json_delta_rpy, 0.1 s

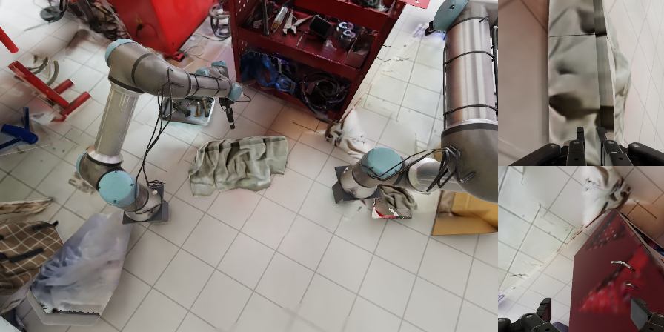R 376 -688 622, 49 1 -87, -2 100 0, 88. L 403 62 119, -72 -11 -69, -69 -1 72, 16. Camera -309 30 1194, 40 -3 -92, -10 -99 -1

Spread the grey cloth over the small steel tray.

{"left": {"position": {"x": -16.7, "y": -0.3, "z": -1.2}, "grip": 0.00}}
